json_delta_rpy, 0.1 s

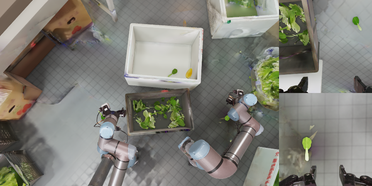R 423 -519 185, -1 -2 -100, 66 75 -2, 48. L 367 345 425, 47 0 -88, 0 100 1, 88. Camera 259 113 1722, 17 6 -98, 1 -100 -6

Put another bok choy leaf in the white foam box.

{"right": {"position": {"x": -8.9, "y": -11.9, "z": -18.8}, "rotation": {"roll": 0.1, "pitch": -0.1, "yaw": 0.2}}}
